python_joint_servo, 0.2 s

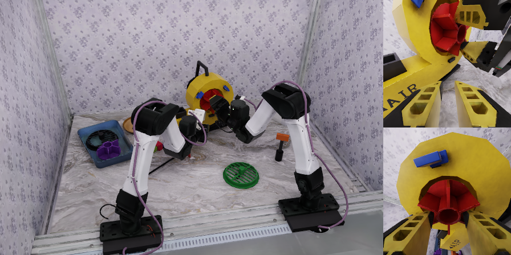R joints 30 115 49 66 14 64, 473 -69 171, 96 29 0, 13 -41 -90, 50. L joints -42 117 46 60 -9 -3, 414 -4 110, 85 -50 -18, -50 -86 1, 20. Camera -735 226 941, 80 -13 -58, -16 -99 0
right.servo_j([0.531, 2.006, 0.853, 1.160, 0.239, 1.122])
right.gripper.move(0.050)
left.servo_j([-0.728, 2.044, 0.808, 1.049, -0.159, -0.048])
left.gripper.move(0.020)

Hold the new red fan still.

right.servo_j([0.528, 2.027, 0.880, 1.160, 0.237, 1.123])
right.gripper.move(0.009)
left.gripper.move(0.019)
